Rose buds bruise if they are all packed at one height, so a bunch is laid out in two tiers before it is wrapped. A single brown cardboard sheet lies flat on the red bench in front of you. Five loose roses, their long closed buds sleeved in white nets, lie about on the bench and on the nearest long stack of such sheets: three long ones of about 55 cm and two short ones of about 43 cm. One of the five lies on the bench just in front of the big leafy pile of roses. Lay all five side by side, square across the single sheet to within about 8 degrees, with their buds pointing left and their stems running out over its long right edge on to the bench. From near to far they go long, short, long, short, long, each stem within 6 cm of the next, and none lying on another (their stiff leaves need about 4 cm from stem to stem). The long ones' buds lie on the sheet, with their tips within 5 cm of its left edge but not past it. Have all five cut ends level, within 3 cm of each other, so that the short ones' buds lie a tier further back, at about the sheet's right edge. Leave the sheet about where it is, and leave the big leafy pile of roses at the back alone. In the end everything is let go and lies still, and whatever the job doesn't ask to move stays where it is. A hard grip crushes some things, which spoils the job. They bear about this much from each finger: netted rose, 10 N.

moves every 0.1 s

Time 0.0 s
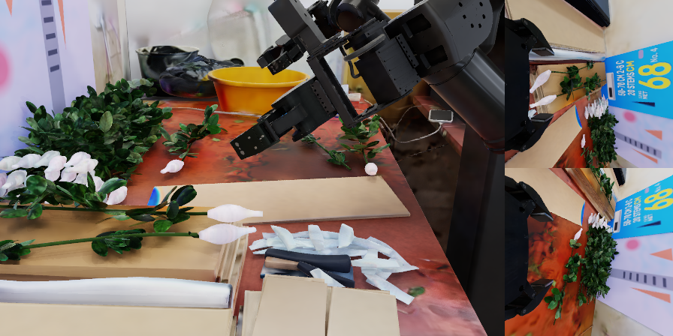C520 R499560585422559481478502598108e613552571 L492557422421556525530500596107e606554431

R504503500499504498495
R509505500498508496500
R515508498496513494489
R520511498495518492491
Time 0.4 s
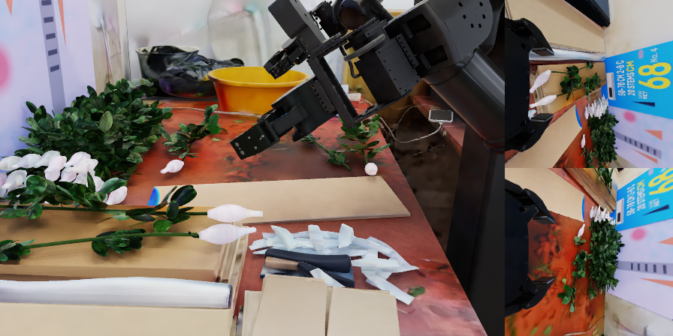C520 R504564586425565491494506600099e614552567 L492557422421556525530500596107e606554431

R523512496495521491485
R523512496496518494489
R513507495496512498493
R511503503498509496500e513492529
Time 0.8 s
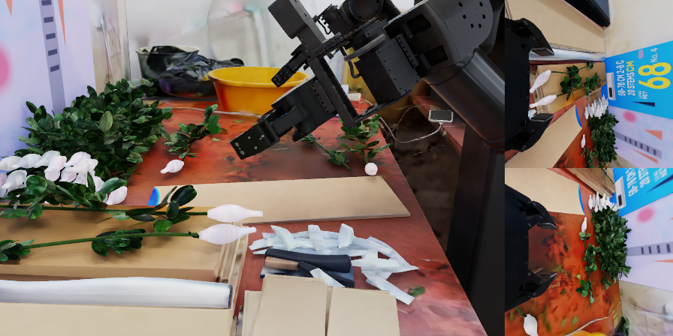C520 R509568584428570501512511599087e615552562 L492557422421556525530500596107e606554431

R519506503496515492491e506495526
R529510505494523488491e504497512
R538513504492530486484e511495502
R545514504490535484489e520492498
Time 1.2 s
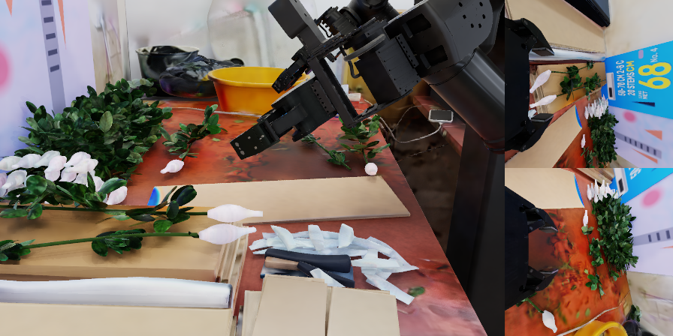C520 R512571584434574511529512595073e617551565 L492557422421556525530500596107e606554431

R552517503489539482484e529488497
R557523502487541479489e533485495
R560528498486540477484e533484494
R557531495486536478489e529485494
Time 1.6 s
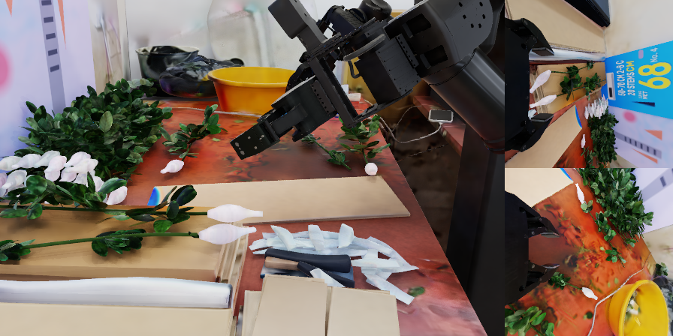C520 R527577587458587526570512571055e626547565 L492557422421556525530500596107e606554431

R545527492489528483485
R532520493492523488490
R527516495494520489486e517435632
R531517497495518488490e463404686
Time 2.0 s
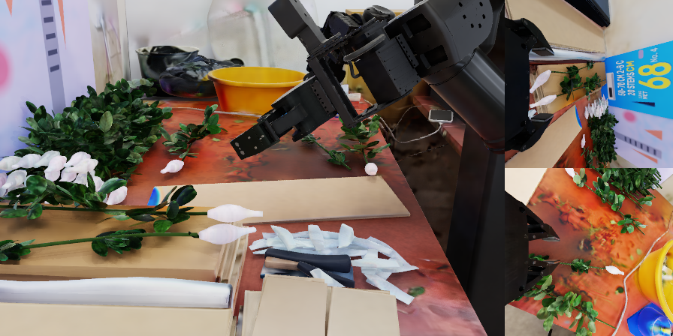C520 R536582586475593526588511546038e632537582 L492557422421556525530500596107e606554431

R529516494496514488494e432407665
R534518496497514486495e421417631
R537518501498514486500e421431598
R532514507501510489500e440450561
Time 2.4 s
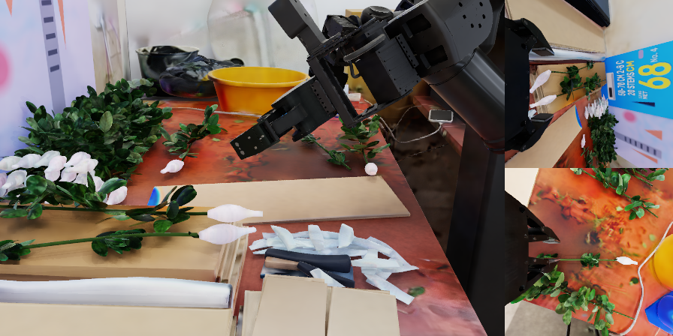C520 R542586583488597523595504532032e618519616 L492557422421556525530500596107e606554431

R522508509503505493500e465471531
R507502503501500497500
hold
hold
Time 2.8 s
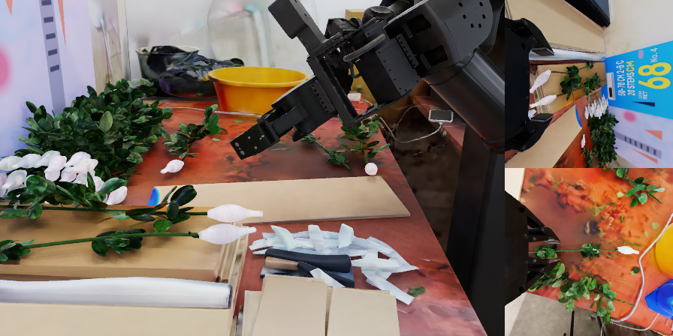C520 R546587584493597525595499530031e610513623 L492557422421556525530500596107e606554431

hold
hold
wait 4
R498510505
R496520510500499500500
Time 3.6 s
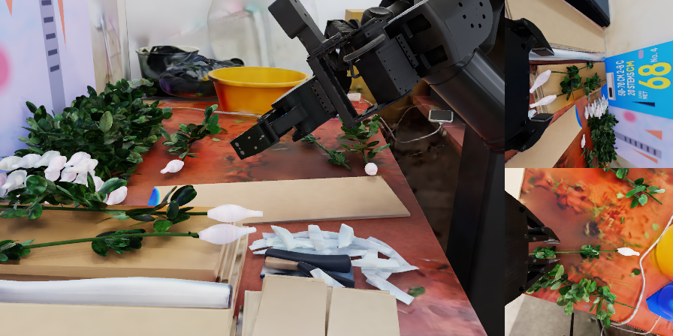C520 R544590585492597524595500531031e609513623 L492557422421556525530500596107e606554431

R495534518501498500500
R494542522501497500500
R498543517e497509496
R499539511
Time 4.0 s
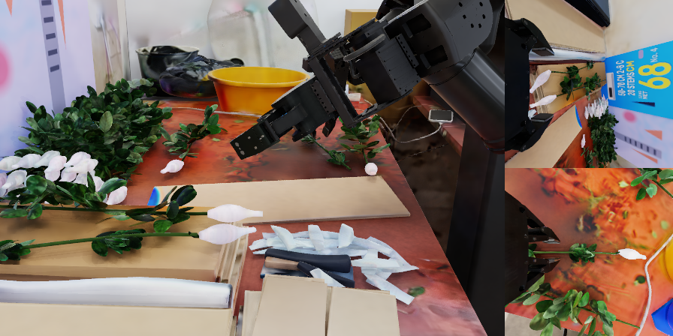C520 R542605592491596524594501534031e609515622 L492557422421556525530500596107e606554431

R500529503
R501520501
R501510499500499500475
R501504499500499500475
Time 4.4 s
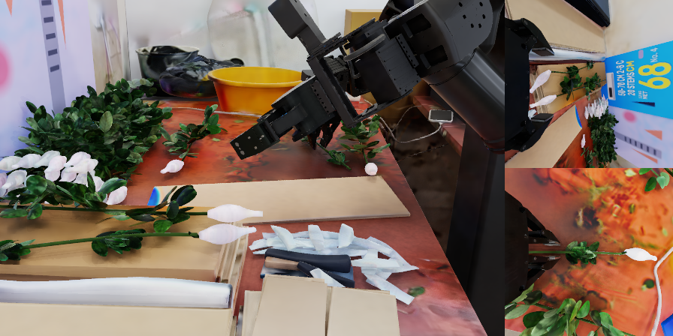C520 R542612593491597524594500534015e609519620 L492557422421556525530500596107e606554431

R501501499500500500484
hold
hold
hold
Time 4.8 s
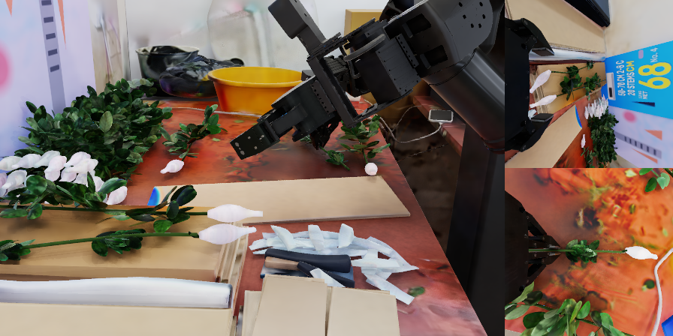C520 R542612593491597524594501534006e609518620 L492557422421556525530500596107e606554431

hold
R501493500
R501484500
R500472501
R500466501
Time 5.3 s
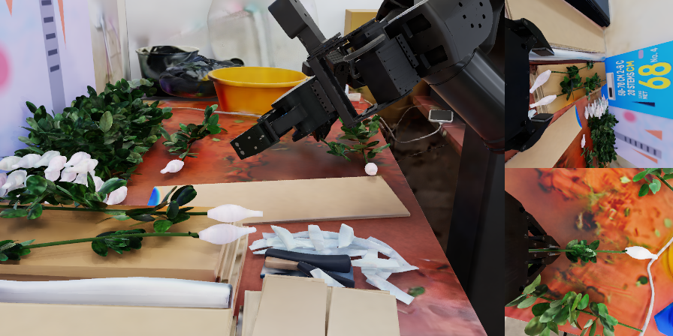C520 R542604593491597524594500533006e608514622 L492557422421556525530500596107e606554431

R500471500
R501479499
R502490500
R501496500e494494504
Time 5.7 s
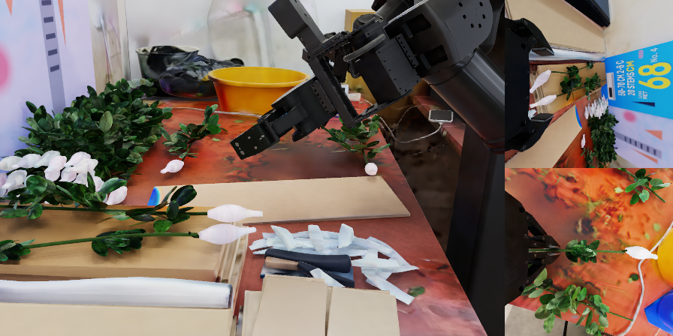C520 R542597593491596525594500534006e606508626 L492557422421556525530500596107e606554431

Re495497502
hold
hold
hold
R497497499500495500500
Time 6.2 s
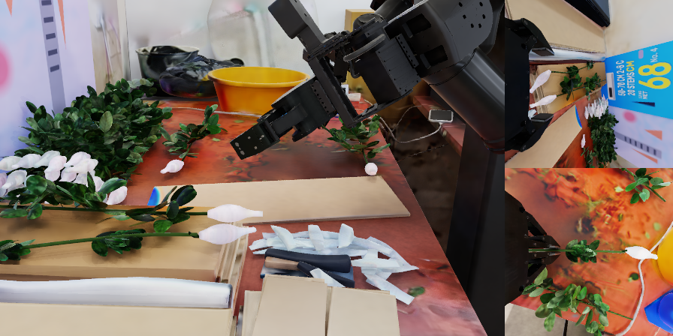C520 R542597593491597524594500535006e605506627 L492557422421556525530500596107e606554431

R496494499500490500500
R494489500500483500500
R494487499501477499500
R492486499502473499500
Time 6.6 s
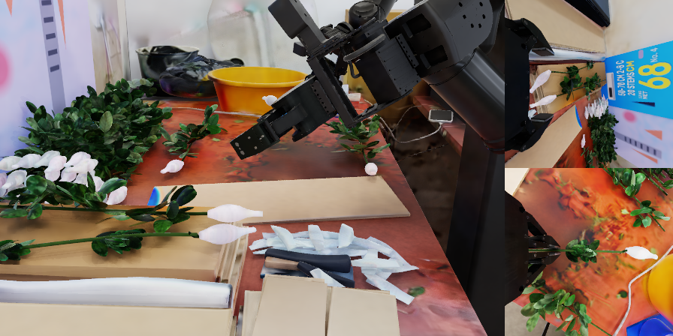C520 R538593592484596522584501554006e597495631 L492557422421556525530500596107e606554431

R494489499501472499500e531494496
R492490504501474500500
R488491503501475500500
R487493502501476501500
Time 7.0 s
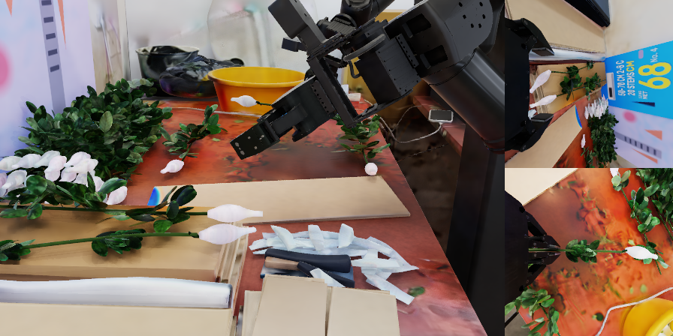C520 R534588590477597513551500586006e605492630 L492557422421556525530500596107e606554431

R487494502500477501500
R490497502500482500500
R490498503501486500500
R490499500501482500500
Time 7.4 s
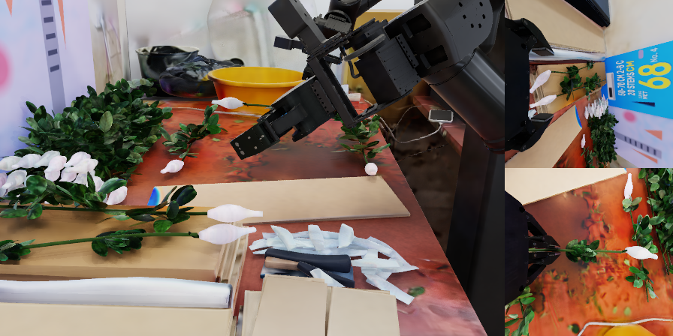C520 R530587589475597506526501597006e603490631 L492557422421556525530500596107e606554431

R487499500501477500500
R483498500501475501500
R480498500501474501500
R480499499501473501500
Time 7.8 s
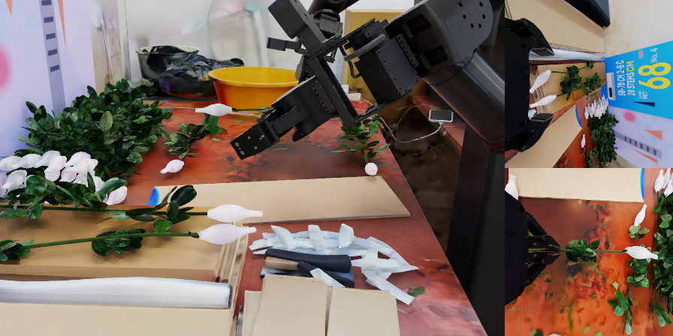C520 R525587588474597496488501599006e595488632 L492557422421556525530500596107e606554431

R479499499501472501500
R479499499501473501500
R478499499501473501500
R478500498501473500500
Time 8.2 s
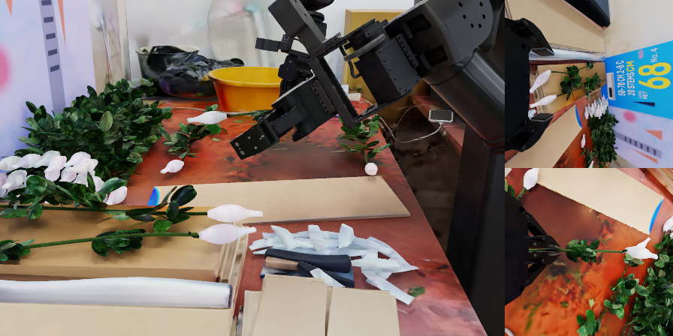C520 R517587587477596486450501587006e584486632 L492557422421556525530500596107e606554431

R478501498501473500500
R477502497501472501500
R477503497500472501500
R478504497500473500500
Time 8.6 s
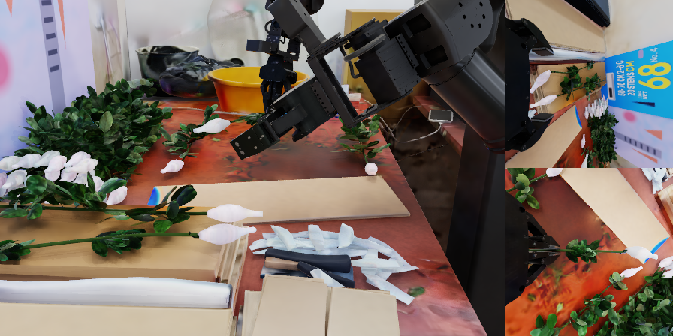C520 R508588585484596478419500559006e574483631 L492557422421556525530500596107e606554431

R478505498501474500500
R481505497501477500500
R485505498501480500500
R487506499501482500500
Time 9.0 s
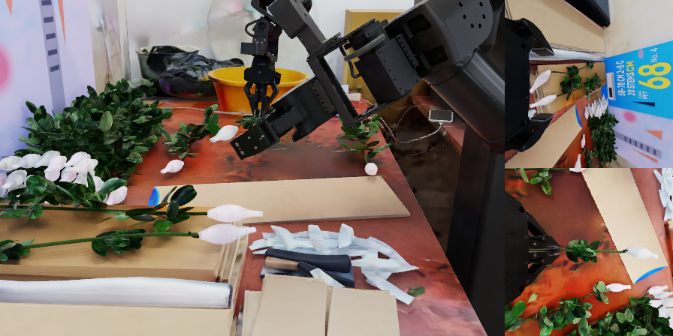C520 R500589583491596474405499530006e564481628 L492557422421556525530500596107e606554431

R487507499501484499500
R483514499500479499500
R479521498500474500500
R483535500501479500500
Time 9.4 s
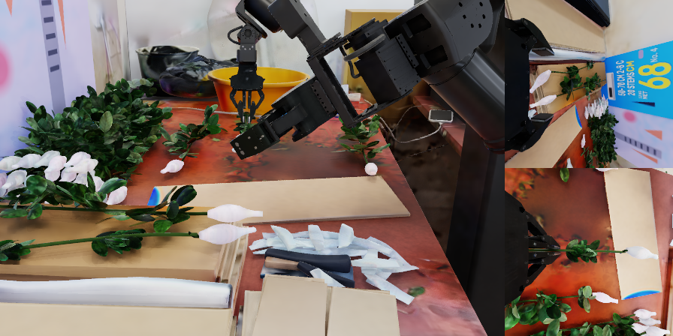C520 R492594582499596472400498499006e552483622 L492557422421556525530500596107e606554431

R488544500501484499500
R497540501501491498500
R500532501501497499500
R502523501
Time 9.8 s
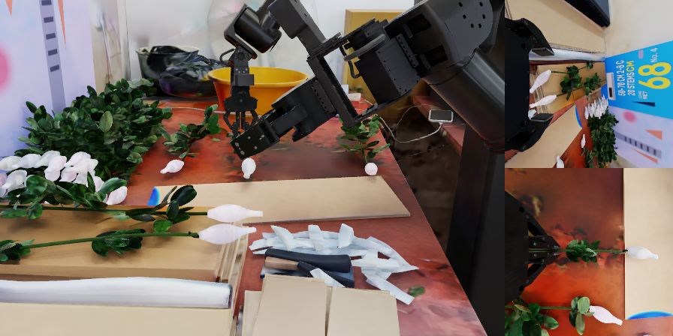C520 R489608582503596473401499487006e542489615 L492557422421556525530500596107e606554431

R502517500
R501509500
R500504499
hold
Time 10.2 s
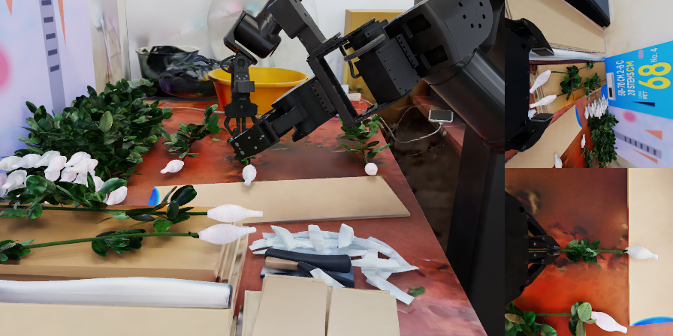C520 R490611582503596474401500487006e541492614 L492557422421556525530500596107e606554431

hold
hold
hold
R501500499500500500515
R500500500500500500515
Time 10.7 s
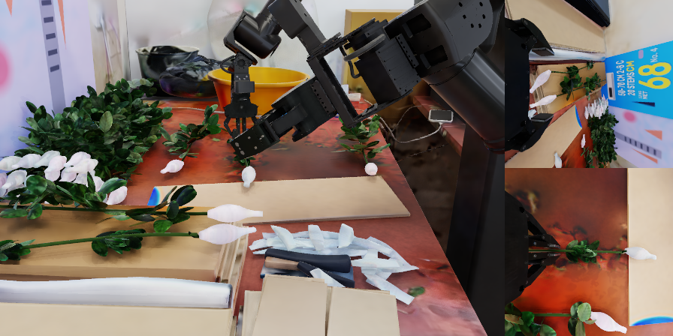C520 R490611582503596473401500487014e541492614 L492557422421556525530500596107e606554431

R500499500500500500511
hold
R500489500
R500480501
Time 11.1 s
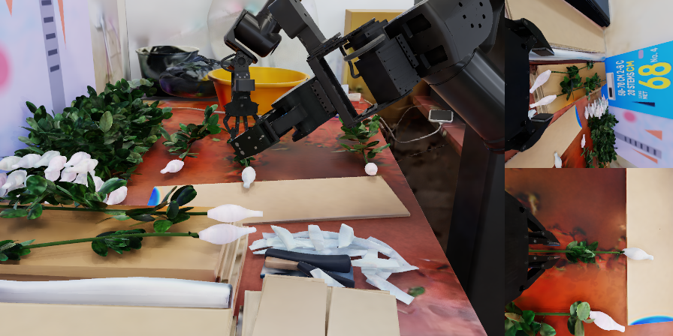C520 R490610581503596473401500487021e542491614 L492557422421556525530500596107e606554431

R499471502
R499468503
R494465506501501501500
R489464509502501502500
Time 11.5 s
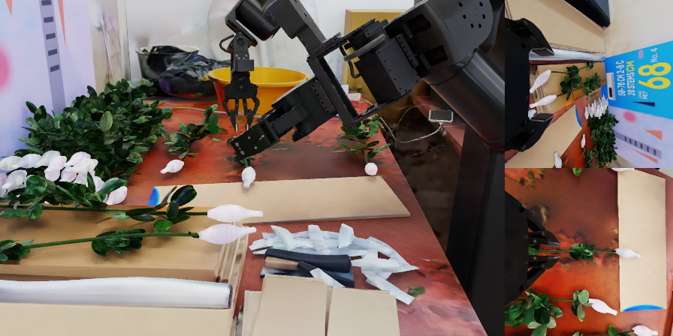C520 R489596583503597474401500488021e545483618 L492557422421556525530500596107e606554431

R472469518505503504500
R458475525509506506500
R448487528511508507506
R445495527511507507507e476507481
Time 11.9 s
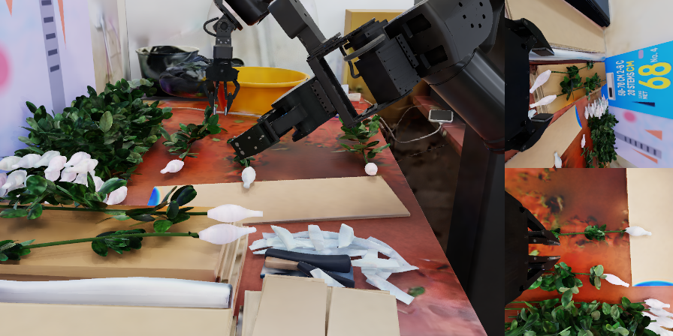C520 R472588593493599486400493496024e542480615 L492557422421556525530500596107e606554431

R450502526511507506507e476512480
R457505523510507505500
R468504516507504503500
R478503511505503502500
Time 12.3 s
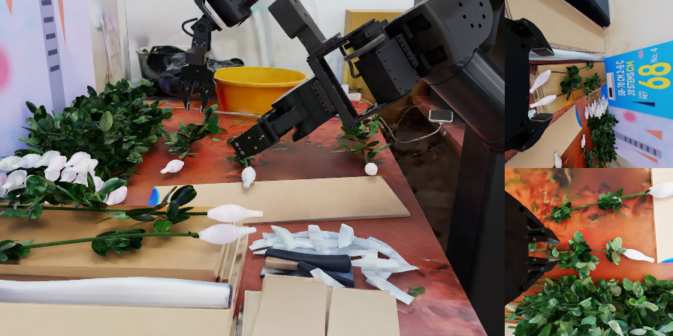C520 R456589601486599499401486503029e534483608 L492557422421556525530500596107e606554431

R491503506
R498502501
hold
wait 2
R500510498
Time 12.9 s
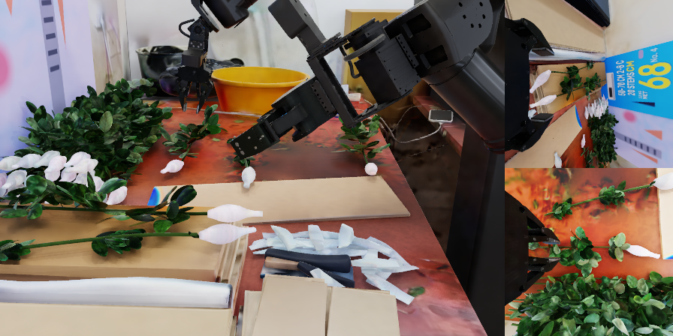C520 R454590602485599501401485504029e532485606 L492557422421556525530500596107e606554431

R500520496
R502535494
R501544493
R503543495
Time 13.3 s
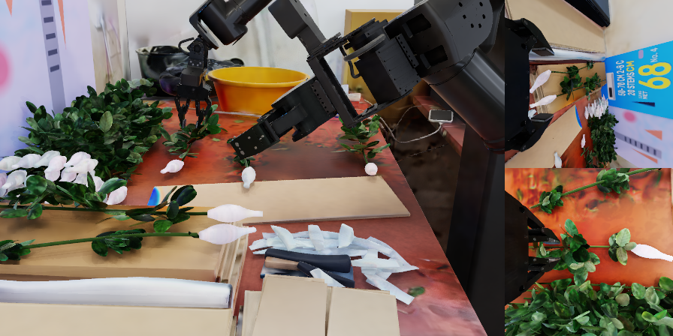C520 R453603600485599501401485504029e530493601 L492557422421556525530500596107e606554431

R503538497
R502527500
R502520499
R501510500499500500478
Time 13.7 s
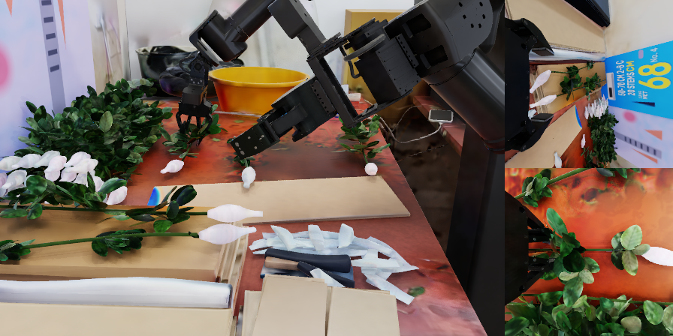C520 R454613599486599501401486504025e528502596 L492557422421556525530500596107e606554431

R501504500499500500478
R500500501500500500485
hold
hold
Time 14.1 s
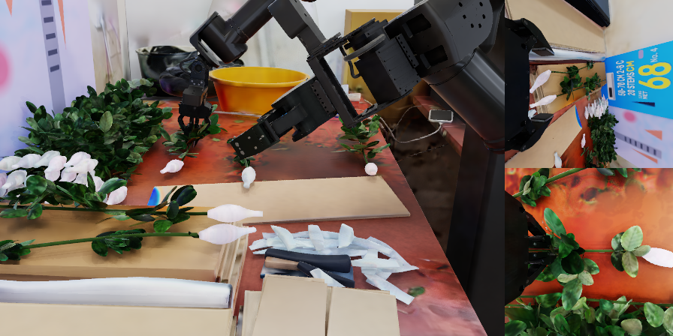C520 R454613599486599500401486504007e529502596 L492557422421556525530500596107e606554431

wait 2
R500492501
R500483501
R499471501
R498464500
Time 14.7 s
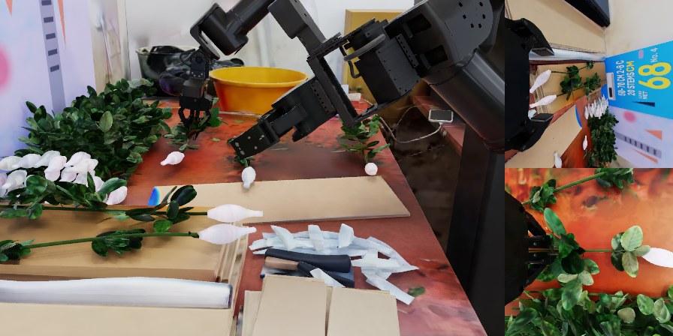C520 R455606599486599500401486504007e529496600 L492557422421556525530500596107e606554431

R498468500
R498475500
R499488501
R499495501
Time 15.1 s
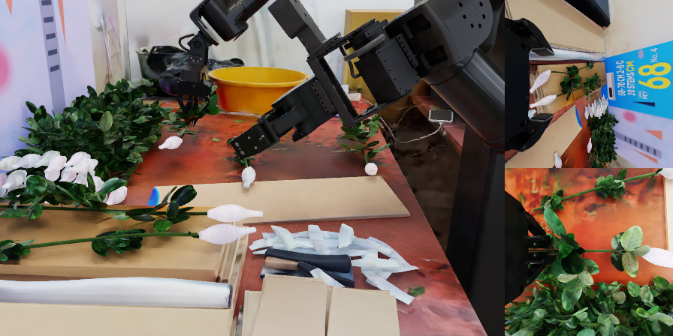C520 R454598599486599500401486504007e531490603 L492557422421556525530500596107e606554431

hold
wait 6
R503493494
R507487487500499500500
R512477473500497500500
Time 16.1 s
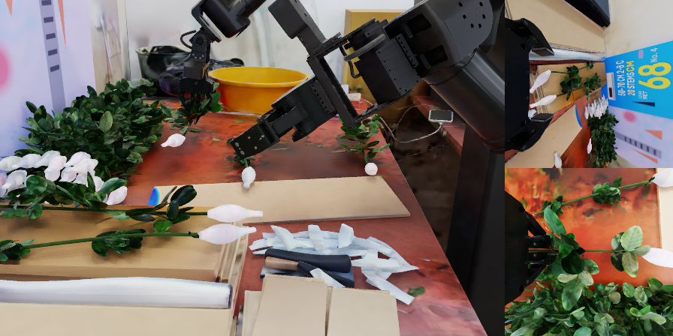C520 R456596597486599501401486503007e531487605 L492557422421556525530500596107e606554431

R517471465500495500500
R522475452499494501500 Le504497490
R525483448499494501500 Le505496488
R530493443499493500500 L502500497
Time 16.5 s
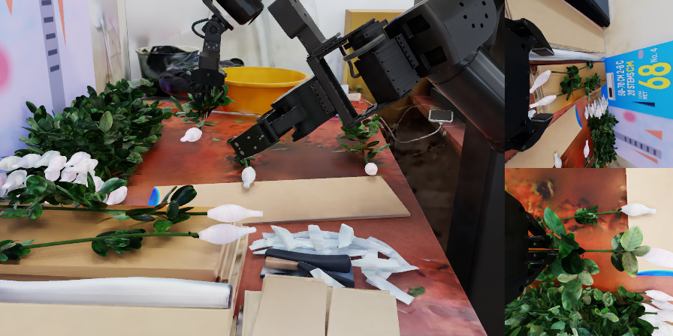C520 R466587578486599500401486496007e533478607 L492557421421556524530500596107e606553429

R529497443500493500500
R529504443500493500500 L497502505500499500493
R526509445500493500500 L493505508500498500493
R522524459500495499500 L488508516501496500480
